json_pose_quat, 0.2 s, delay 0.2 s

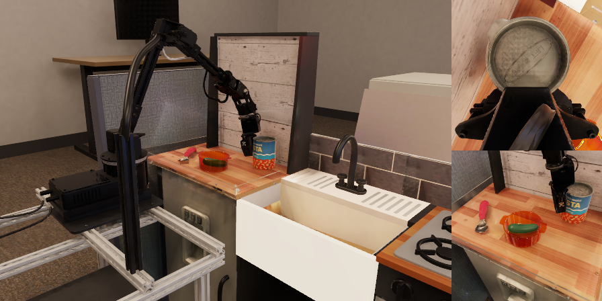R 374 -7 44, 9 -19 -98, -86 -50 2, 41. Camera -329 -728 346, 62 73 -29, 76 -65 0
{"arm": {"position": [0.374, -0.007, 0.044], "rotation": [0.059, 0.863, -0.494, 0.086], "gripper": 0.041}}

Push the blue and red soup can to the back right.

{"arm": {"position": [0.346, 0.013, 0.069], "rotation": [0.051, 0.862, -0.498, 0.077], "gripper": 0.042}}
